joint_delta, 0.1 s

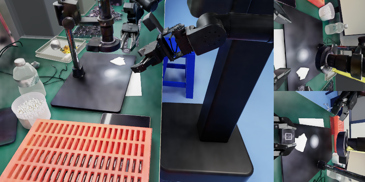R joints -6 -40 49 -106 -14 13 32, 307 -2 58, 15 85 -50, 98 -17 -1, 38. L joints 57 12 2 -144 7 30 -1, 259 219 114, 81 -14 -57, -17 -99 0, 107. Camera 206 875 545, 5 -75 -66, -100 -5 -1

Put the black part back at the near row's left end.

R511458492508493446534489
